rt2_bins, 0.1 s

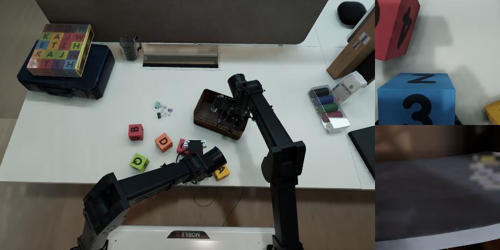R 480 -176 43, 7 1 -100, 91 -42 6, 17. L 282 -18 38, 33 3 -94, 4 -100 -2, 43. Camera 55 -1 895, 42 2 -91, 3 -100 0

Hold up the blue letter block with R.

0 128 128 128 128 128 128 203 128 128 128 128 128 128 142
